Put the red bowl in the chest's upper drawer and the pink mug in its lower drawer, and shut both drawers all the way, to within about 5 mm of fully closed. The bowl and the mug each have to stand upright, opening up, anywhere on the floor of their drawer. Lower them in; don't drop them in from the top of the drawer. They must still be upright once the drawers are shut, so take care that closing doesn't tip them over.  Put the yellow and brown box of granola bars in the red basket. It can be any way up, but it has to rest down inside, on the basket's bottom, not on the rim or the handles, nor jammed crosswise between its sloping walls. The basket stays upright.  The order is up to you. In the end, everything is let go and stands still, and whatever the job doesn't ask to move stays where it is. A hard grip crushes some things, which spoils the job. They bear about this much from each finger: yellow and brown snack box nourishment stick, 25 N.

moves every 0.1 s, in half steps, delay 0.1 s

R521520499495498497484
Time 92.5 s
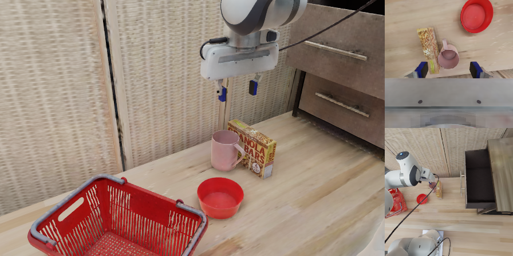C531 R531580425502600499589499545080e596471343

R540542495491494496484
R565570498484490492491
R573580500482488491500
R573582506480488491500
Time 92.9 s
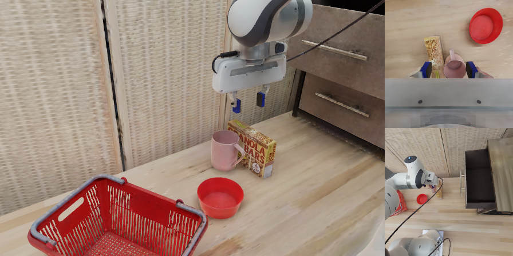C531 R540590424507599490587499550066e595472346

R566574509481486489500
R542556509486490491500
R523542509491494496500
R506516505
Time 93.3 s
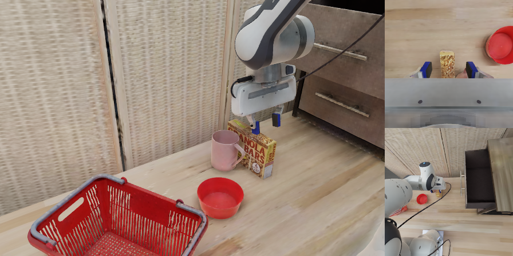C531 R552605425515597479582500557066e590474356

R504506502
R499498502
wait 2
R498516499
R498534499
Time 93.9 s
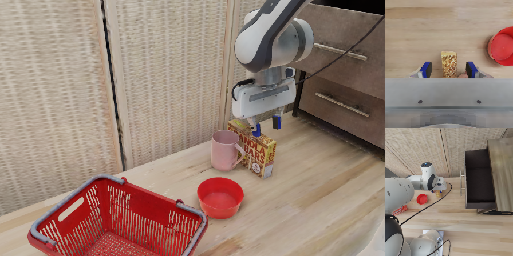C531 R553606425515597478582500557066e588475359

R498552499
R499554502
R499542502
R499536502
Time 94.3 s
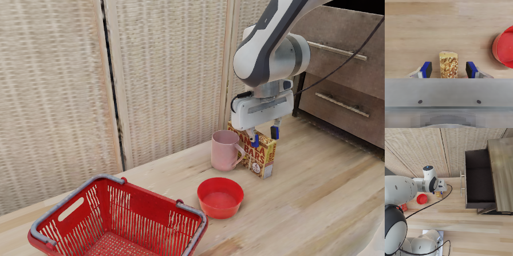C531 R553617425515596478582500557066e584477364

R497518501502498501495
R497506501500498500495
R500498500500500500492
R502498501500500500492
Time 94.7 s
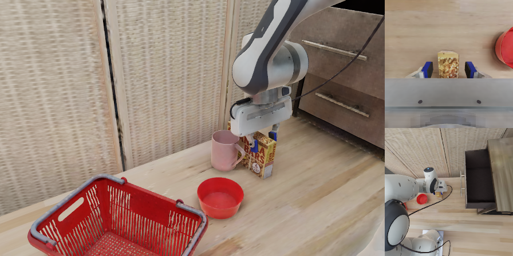C531 R552619425515597479581500558060e583478366

R502500501500500500492
R500500500500500500492
R500500500500500500492
R500500500500500500492
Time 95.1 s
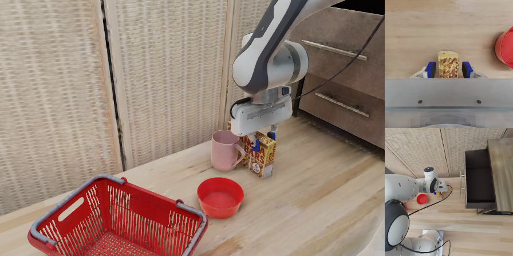C531 R553619425515597479581500558049e583478366

R500500500500500500492
R500500500500500500492
R500500500500500500492
R500500500500500500492
